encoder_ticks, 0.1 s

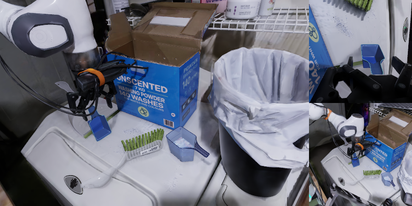R joints -14 -11 7 -145 3 133 -91, 431 -51 96, -3 0 -100, -99 12 3, 88. Camera 195 -501 443, 62 54 -57, 61 -79 -8
1886,1920,2132,399,2079,3560,1009,88

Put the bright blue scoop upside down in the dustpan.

1882,1916,2221,387,1893,3558,1228,89
